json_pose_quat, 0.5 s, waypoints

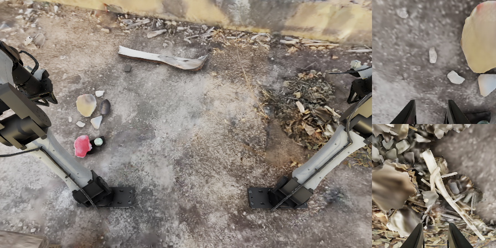R 331 -613 142, 1 -2 -100, 15 -99 2, 22. L 334 546 138, 1 1 -100, 34 -94 -1, 28. Camera -70 0 733, 46 2 -89, 1 -100 -2
{"right": {"position": [0.331, -0.613, 0.142], "rotation": [0.012, 0.997, 0.075, 0.002], "gripper": 0.022}, "left": {"position": [0.334, 0.546, 0.138], "rotation": [0.006, -0.985, -0.175, -0.005], "gripper": 0.028}}

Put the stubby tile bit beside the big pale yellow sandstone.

{"left": {"position": [0.332, 0.545, 0.138], "rotation": [0.005, -0.985, -0.175, 0.006]}}
